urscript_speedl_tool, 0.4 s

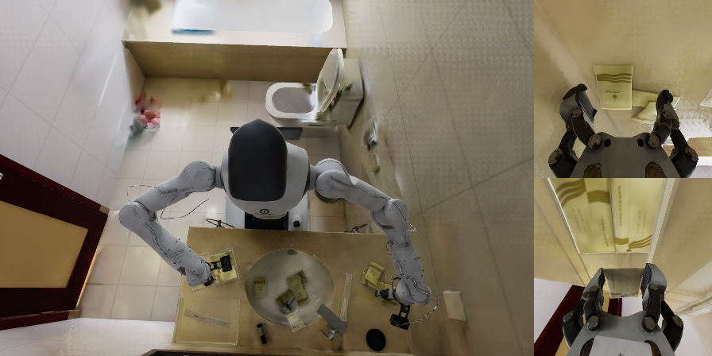R -274 1322 60, 3 100 1, 27 0 -96, 66. L 568 1333 -45, 1 99 -13, -96 4 28, 108. Camera 1372, 0 92 39, 100 0 0

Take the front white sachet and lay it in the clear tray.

speedl(in_tool([0.000, 0.000, 0.018, 0.00, 0.01, 0.00]), a=5) # right
rq_move(152) # right
speedl(in_tool([0.001, -0.004, 0.018, -0.05, -0.10, -0.01]), a=5) # left
rq_move(24) # left
